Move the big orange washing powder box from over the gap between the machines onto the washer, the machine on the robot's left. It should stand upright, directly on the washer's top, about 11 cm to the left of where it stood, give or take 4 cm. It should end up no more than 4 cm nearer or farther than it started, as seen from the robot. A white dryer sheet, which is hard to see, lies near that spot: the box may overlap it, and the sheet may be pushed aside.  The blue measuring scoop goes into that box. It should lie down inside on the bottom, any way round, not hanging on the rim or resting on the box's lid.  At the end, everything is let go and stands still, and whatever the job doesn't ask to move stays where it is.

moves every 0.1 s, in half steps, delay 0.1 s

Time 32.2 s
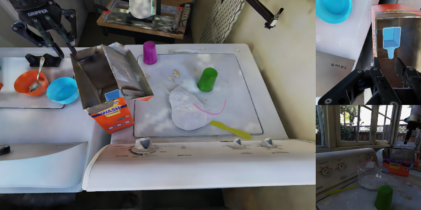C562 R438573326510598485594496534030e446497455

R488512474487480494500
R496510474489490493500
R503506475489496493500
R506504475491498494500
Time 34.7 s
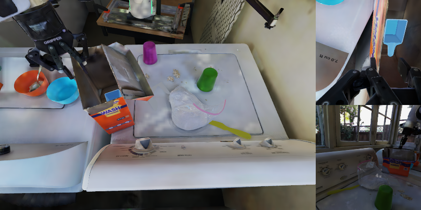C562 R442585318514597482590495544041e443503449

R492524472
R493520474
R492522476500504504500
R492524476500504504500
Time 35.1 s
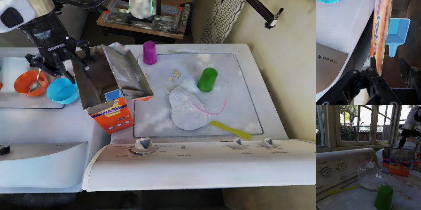C562 R442588316514597482590495544041e442505447

R493524478500504504500
R493524478500506504500
R493518478500506504500
R493514481500504504500
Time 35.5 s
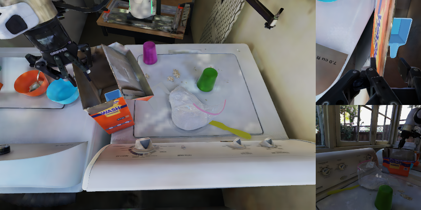C562 R443591316515597481590495544041e442506446

R493510481501504506500
R492506484501504506500
R492506484501504506500
R492506484500504504500
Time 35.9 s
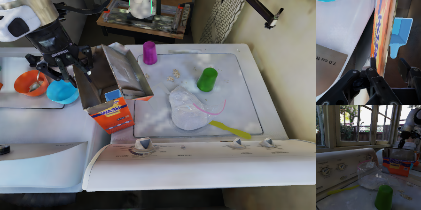C562 R443591315514597481590496543041e442507445

R493506485
R495504489
R497502495
hold
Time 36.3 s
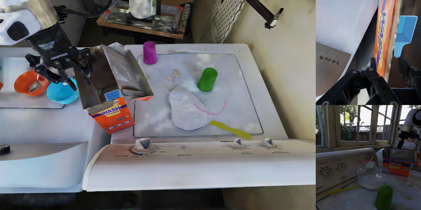C562 R442592313512597481591497542041e442508444

R499498503
R500498507
R500498507
R501498506
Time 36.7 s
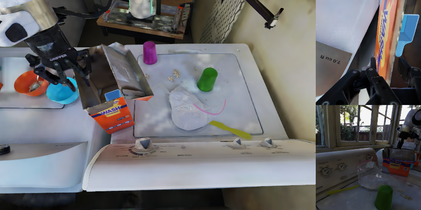C562 R442592313512597481591497542041e442509444

R501498506
R500498504
R502498503
R502498503
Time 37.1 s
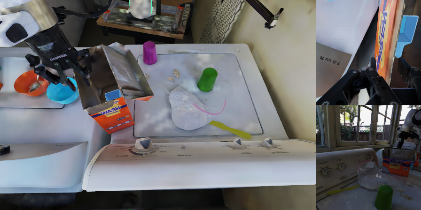C562 R442592313512597481591497542041e442509444

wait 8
R499498503501500502460
R499500503501500502460
R499500503500500500463
R498502501500500500473
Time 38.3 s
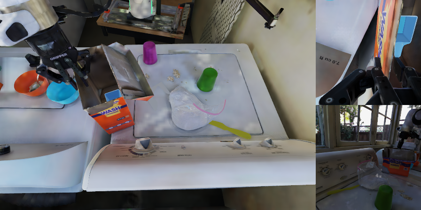C562 R442592313512598482591497542017e442508444

R498502501500500500484
R498502501500500500494
hold
hold
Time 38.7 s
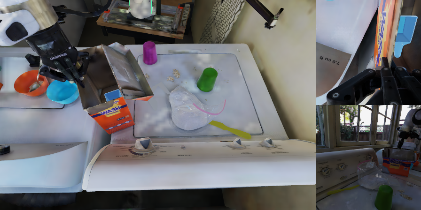C562 R442592313512598482591497542004e442508444

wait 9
R498480501500504500496
R498460501501508497496
R517446504501520494496
R535436506502532492496
R569442509503538489496
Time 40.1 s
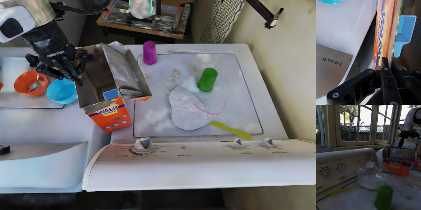C562 R441589314511598481593496538004e442507445

R594456514501540487496
R585472515503530489496
R591480516501532490496
R586484512498534489496
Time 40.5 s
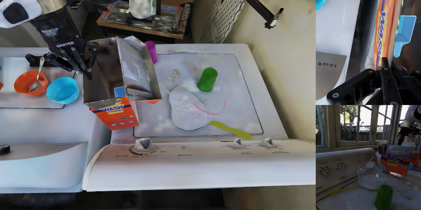C562 R452585317513598482598491520004e447503447

R575484507496532490496
R571490505496532490496
R563494503496530490496
R548492498496524490496
